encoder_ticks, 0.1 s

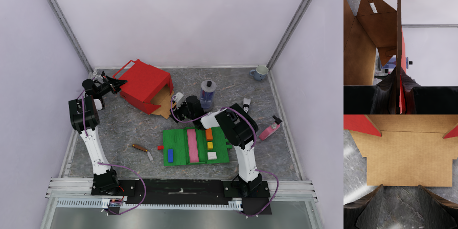R joints 34 122 60 36 -18 -9, 406 29 22, 53 73 -43, 81 -59 0, 55. L joints 18 139 82 58 65 -91, 543 300 122, 67 -74 0, 0 0 100, 2. Camera -153 -5 970, 50 4 -87, 2 -100 -4
2430,3435,2726,2453,1845,1946,55,2251,3628,2981,2712,2792,1008,2

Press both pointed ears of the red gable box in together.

2429,3391,2741,2375,1846,1942,55,2251,3627,2981,2712,2792,1008,0
